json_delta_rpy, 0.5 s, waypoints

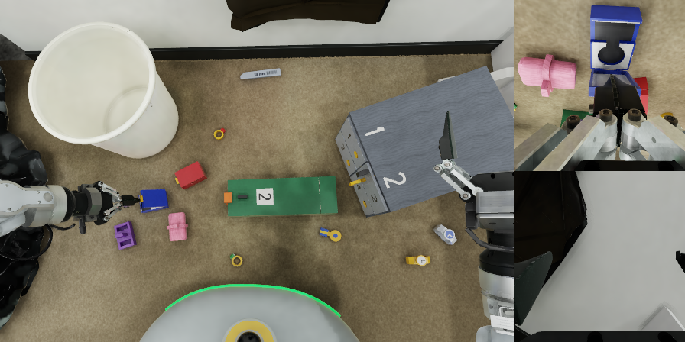R 464 -243 474, 98 13 18, -1 -80 61, 100. L 377 344 78, 13 -47 -87, 96 27 0, 0. Camera 306 1 860, 19 8 -98, 3 -100 -7

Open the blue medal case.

{"left": {"position": {"x": 16.5, "y": -52.5, "z": 7.0}, "rotation": {"roll": -0.4, "pitch": -0.4, "yaw": -0.2}}}
